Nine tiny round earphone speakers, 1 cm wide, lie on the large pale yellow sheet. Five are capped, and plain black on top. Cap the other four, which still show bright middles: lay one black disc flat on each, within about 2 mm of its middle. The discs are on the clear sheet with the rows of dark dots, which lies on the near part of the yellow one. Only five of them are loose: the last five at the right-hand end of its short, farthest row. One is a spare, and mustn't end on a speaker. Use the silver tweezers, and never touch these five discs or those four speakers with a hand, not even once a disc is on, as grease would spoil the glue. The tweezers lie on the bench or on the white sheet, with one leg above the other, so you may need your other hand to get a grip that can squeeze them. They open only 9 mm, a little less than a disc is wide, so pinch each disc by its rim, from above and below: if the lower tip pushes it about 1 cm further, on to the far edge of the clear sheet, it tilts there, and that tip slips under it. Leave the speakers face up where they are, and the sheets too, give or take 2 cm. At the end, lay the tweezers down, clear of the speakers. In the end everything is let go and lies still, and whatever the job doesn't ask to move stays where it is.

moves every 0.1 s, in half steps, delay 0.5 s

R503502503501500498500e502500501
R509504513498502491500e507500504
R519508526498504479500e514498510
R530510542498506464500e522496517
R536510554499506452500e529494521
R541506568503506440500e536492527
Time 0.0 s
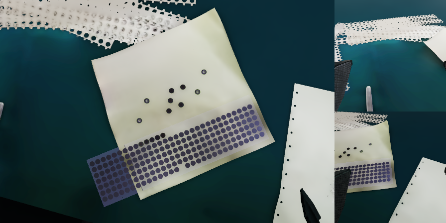C579 R565671256466528590594509533083e550673187 L427672275538526589593493463082e436679205

R542496579505506431500e539490532
R537484588512502420500e541486537
R525468595519498412500e543482539
R505452599527492406500e544478544
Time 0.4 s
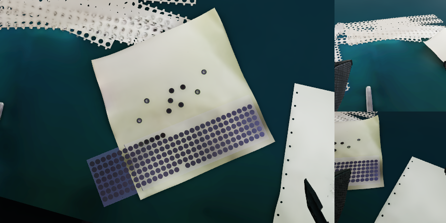C579 R568673260473533590595496530083e552672189 L427672275538526589593493463082e436679205

R480436600534484402500e543474546
R450428596541474399500e541470547
R418428585547462401500e539466546
R386438565548450404500e535462545
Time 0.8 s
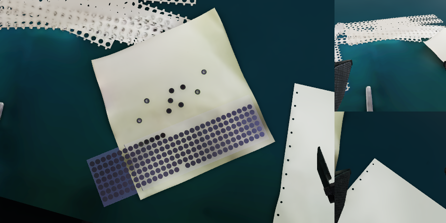C579 R575672274490538592586457527083e559670194 L427672275538526589593493463082e436679205

R361456543547440409500e532458542
R347478519543432417500e528456541
R344504493536426425500e522456538
R355530469527422435500e517456534
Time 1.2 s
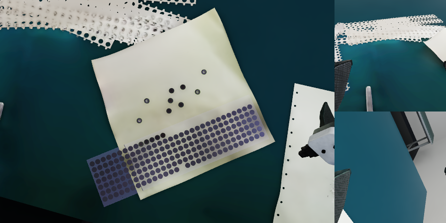C579 R571662291498521598544413520083e567665202 L427672275538526589593493463082e436680205

R373548449518422443500e515458529
R398562435510428451500e512460524
R422566430503434459500e508462521
R447562431499444466500e508466517
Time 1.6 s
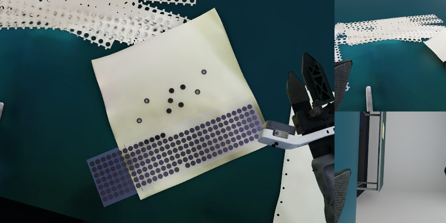C579 R548656298468503595489401500083e572658209 L427672275538526589593493463082e436680205

R468552439495454474500e504472514
R482538453495466480500e504480509
R491520473497480489500e502486507
R497506489502490494500e501492504
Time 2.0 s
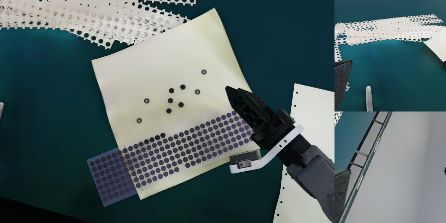C579 R527665289431512572462410479083e575650214 L427672275538526589593493463082e436680205

R500496500
R501492504
R502490509
R502488509
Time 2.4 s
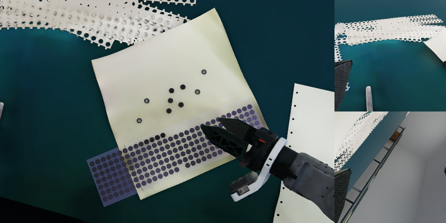C579 R521674278418526551456415472083e576646216 L427672275538526589593493463082e436680205

R502488509
R501492504
R501492504
R501494504
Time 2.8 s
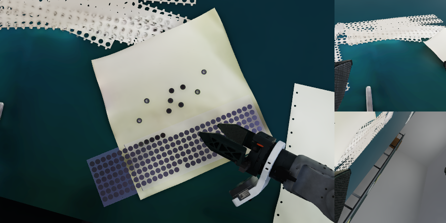C579 R521676276417527548456415472083e576645216 L427672275538526589593493463082e436680205

R501496502
hold
hold
hold
